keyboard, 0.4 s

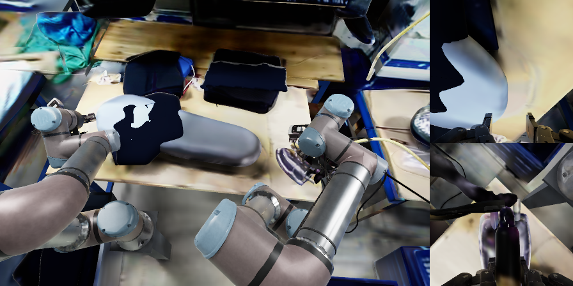R 367 845 444, 0 100 0, -78 0 -63, 31. L -534 859 612, -11 81 57, -96 7 -29, 46. Camera 1041, 2 86 51, 100 -2 0

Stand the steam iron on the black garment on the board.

R> a41 r58 w90 x31
